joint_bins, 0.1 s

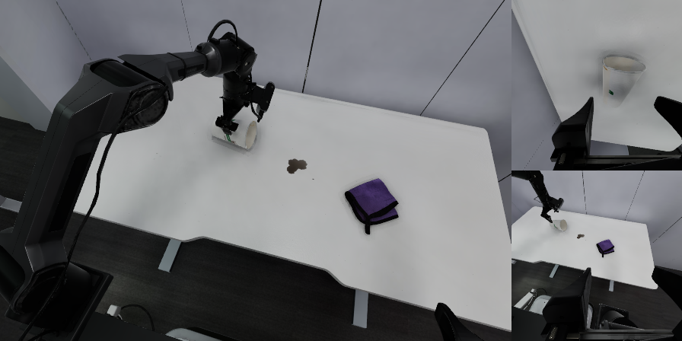R joints 3 -1 -25 7 68 -10, 97 -276 342, 77 14 -62, 21 -98 3, 100. L joints -19 143 -117 12 61 65, 495 167 118, 14 13 -98, -99 1 -14, 100. Camera 13 -22 685, 49 13 -86, 26 -97 0

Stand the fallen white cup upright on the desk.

128 128 128 128 128 128 255 128 129 127 128 128 129 255
